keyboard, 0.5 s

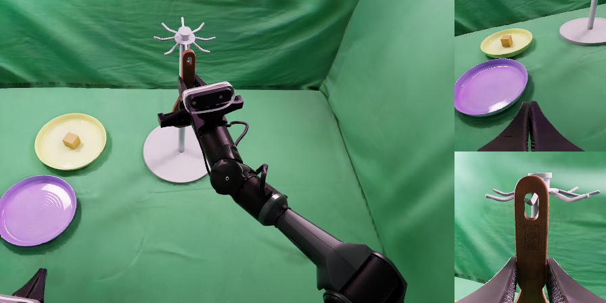R -14 527 481, -38 -1 93, 93 2 38, 25. L -278 747 155, 6 32 94, 98 16 -12, 0. Camera 878, 10 84 53, 99 -11 0

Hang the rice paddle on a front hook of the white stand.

R> f1 w4 x25
